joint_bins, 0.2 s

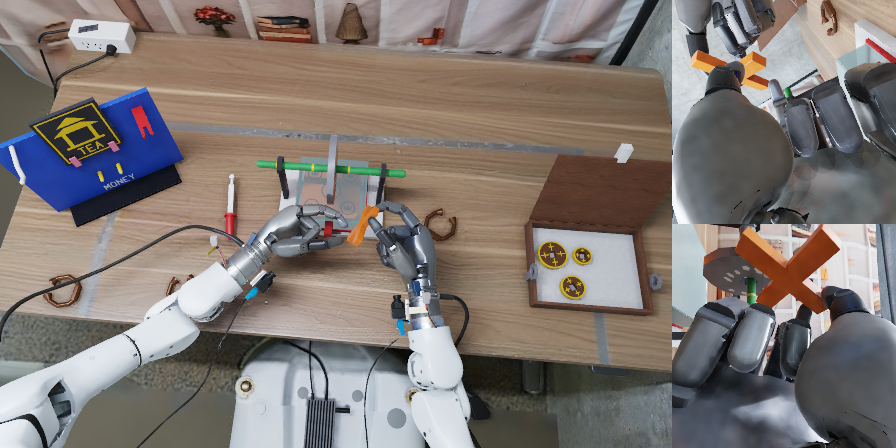R joints -79 -10 -14 -102 22 23 4, 478 -66 209, 38 85 36, -89 22 41, 14, tips -56 -152 229, -56 -177 229, -28 -136 138, -7 -141 132, 7 -153 121. L joints 35 50 67 -90 -42 -33 2, 466 -7 148, -19 -98 3, 90 -19 -40, 31, tips -65 147 221, -65 188 221, -32 148 126, -15 158 120, 5 161 111. Camera 110 -17 1036, 39 2 -92, 5 -100 0

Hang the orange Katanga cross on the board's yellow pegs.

128 128 128 128 128 128 128 0 128 128 128 128 128 128 128 128 128 128 128 128 128 128 128 127 124 129 124 133 134 135 91 128 128 128 128 128 128 128 128 128 128 128 128 128 128 128
